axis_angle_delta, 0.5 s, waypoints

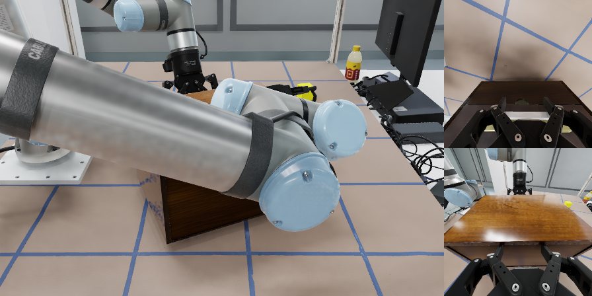R 543 70 204, -33 75 -58, 92 40 -1, 88. L 430 345 144, 16 -39 -91, 92 39 0, 88. Camera 492 -603 624, 1 85 -52, 100 -1 0

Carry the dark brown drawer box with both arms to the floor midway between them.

right position: -0.2 0.2 4.4; rotation: 0.66 -0.70 0.27 0.3
left position: 0.2 -0.2 4.2; rotation: -0.52 -0.84 -0.18 0.4; gripper: 8.8
